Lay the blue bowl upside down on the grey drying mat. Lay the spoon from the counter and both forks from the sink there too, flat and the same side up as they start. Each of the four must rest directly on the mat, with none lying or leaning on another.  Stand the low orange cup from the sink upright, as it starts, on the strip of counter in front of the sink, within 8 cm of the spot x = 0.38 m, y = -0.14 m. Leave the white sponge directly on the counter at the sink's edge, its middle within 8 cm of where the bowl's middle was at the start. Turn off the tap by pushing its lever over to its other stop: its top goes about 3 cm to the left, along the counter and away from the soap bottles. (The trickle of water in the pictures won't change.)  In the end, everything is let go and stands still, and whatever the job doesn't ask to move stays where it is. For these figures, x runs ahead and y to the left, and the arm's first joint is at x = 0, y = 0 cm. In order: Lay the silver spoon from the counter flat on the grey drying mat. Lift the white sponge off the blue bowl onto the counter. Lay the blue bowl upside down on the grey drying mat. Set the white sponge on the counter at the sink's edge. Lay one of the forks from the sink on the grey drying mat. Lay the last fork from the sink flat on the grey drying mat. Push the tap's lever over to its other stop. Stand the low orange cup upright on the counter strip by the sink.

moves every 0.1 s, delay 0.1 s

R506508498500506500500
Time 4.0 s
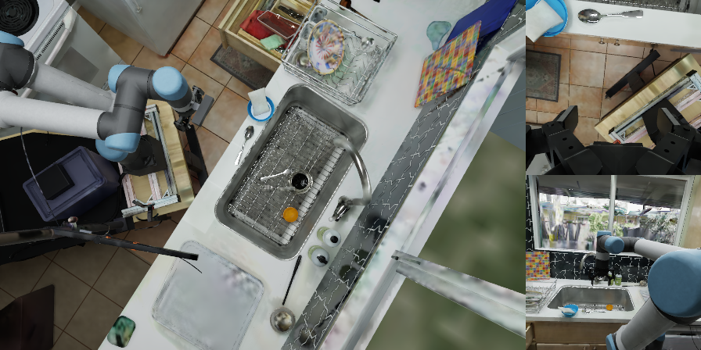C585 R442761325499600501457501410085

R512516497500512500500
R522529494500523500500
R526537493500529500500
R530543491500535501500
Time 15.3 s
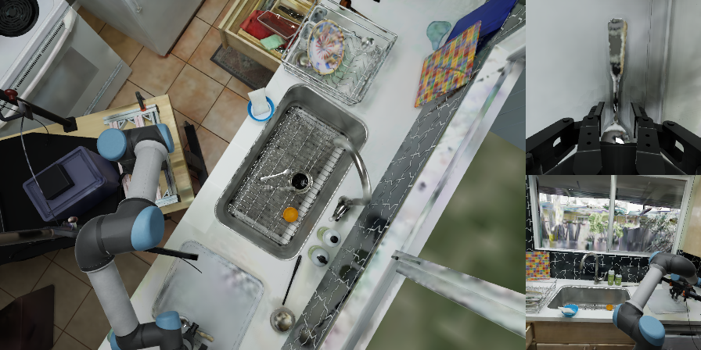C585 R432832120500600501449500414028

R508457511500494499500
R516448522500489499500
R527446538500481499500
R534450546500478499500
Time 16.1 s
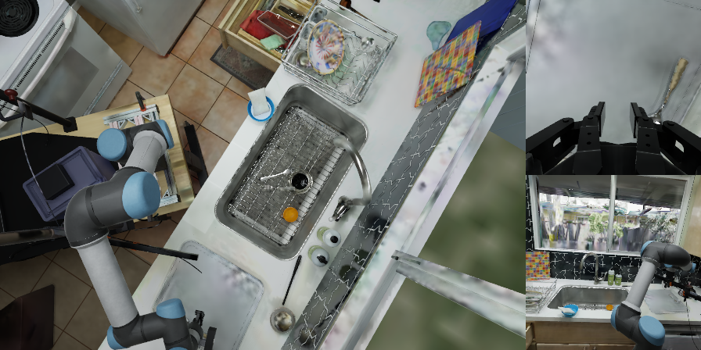C585 R447802142502600502485502401028

R537463559501473498500
R537465561501473498500
R537469563501472498500
R536472564501472499500
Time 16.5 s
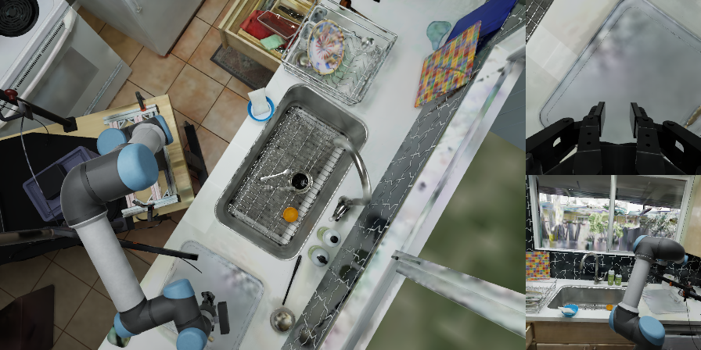C585 R460789163503600504519504402028

R535480567501472499540
R534485569502472498540
R531492572502472498540
R529495573501473498540
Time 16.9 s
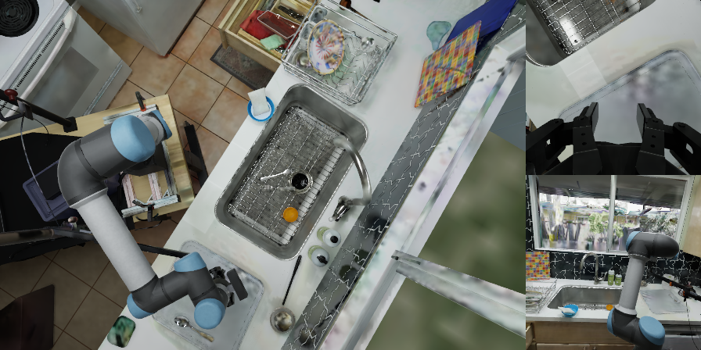C585 R472782187502600507552505415049

R524500574501476498530
R522502574501478498516
R518504575501479499500
R517505576500480499500
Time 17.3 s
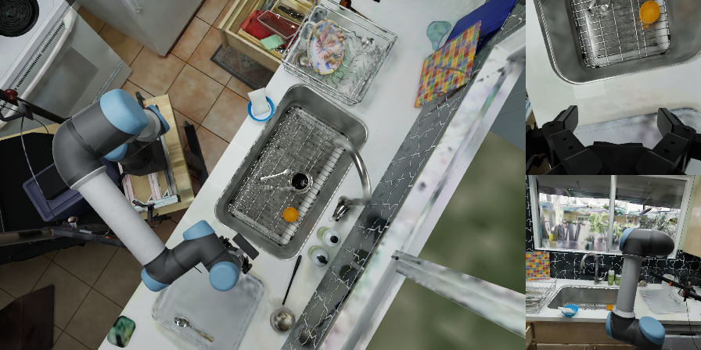C585 R480783213502600510575505434085

R514506576500482499500
R513507576501483498500
R511508577501483499500
R510509577501484499500
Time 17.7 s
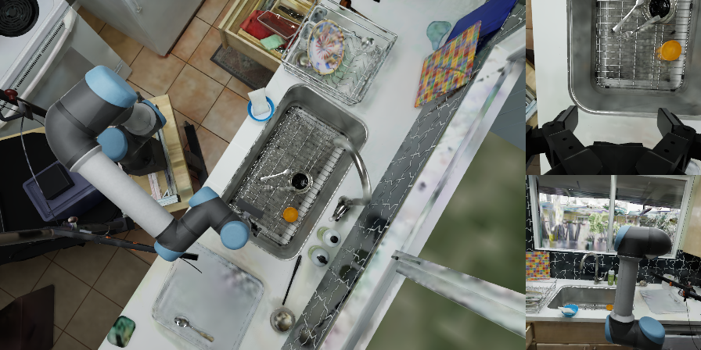C585 R485785240501599511588505453085

R509510577500485499500
R507510576500486498500
R507511576500486499500
R506511576501486499500
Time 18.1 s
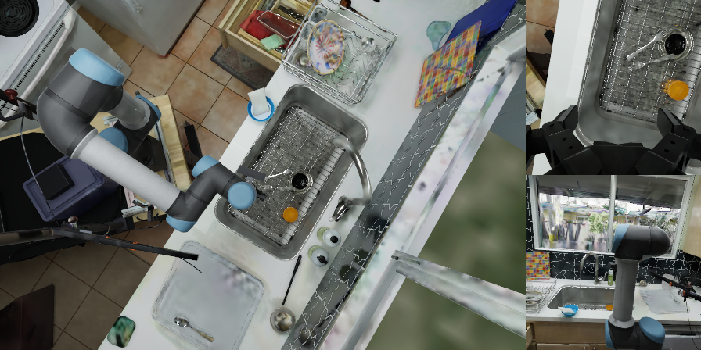C585 R488789267500599511595504470085

R507511576501486499500
R506511576501486499500
R506511576500486499500
R505512576500486499500
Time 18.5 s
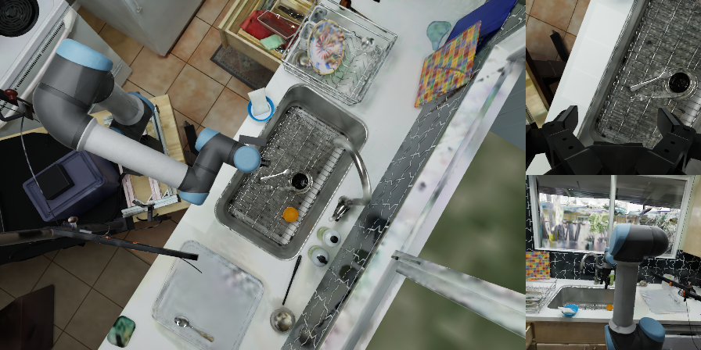C585 R490793294498599512599503488085

R505512576501486499500
R506513576501486499500
R506513576501486499500
R506512576500486499500
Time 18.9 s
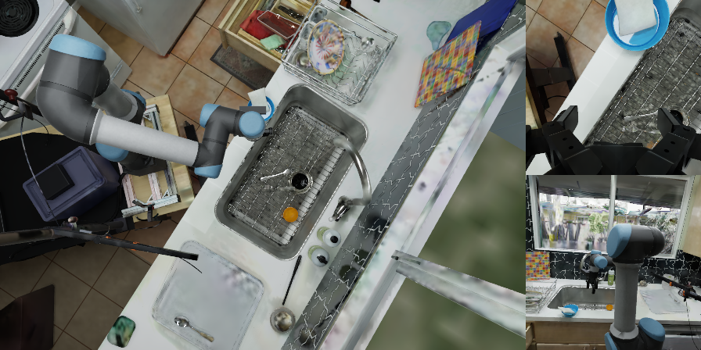C585 R492798321497599513600502505085

R506511575501486499500
R507511575501486499500
R507510569501487499500
R506509564500489499500
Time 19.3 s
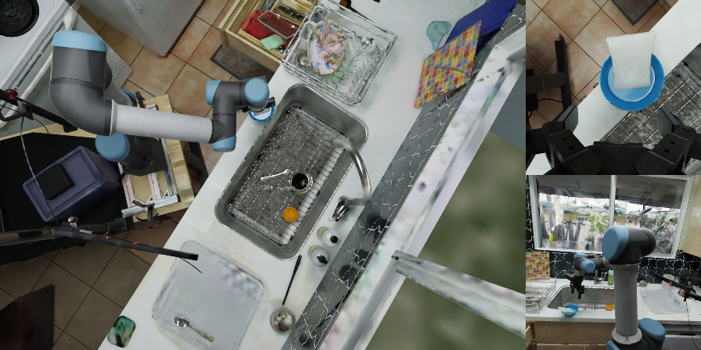C585 R494802348496599513597501523085

R504506546500492499500
R503504533500495499500
R501502514
R500500507
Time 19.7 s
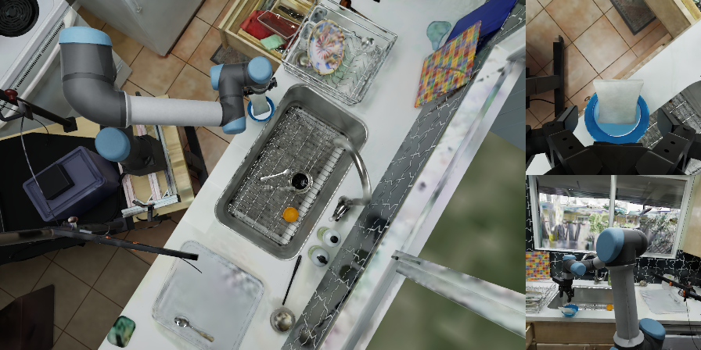C585 R495804363495599513595500532085

hold
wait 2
R499510502
R499520502
R498531502
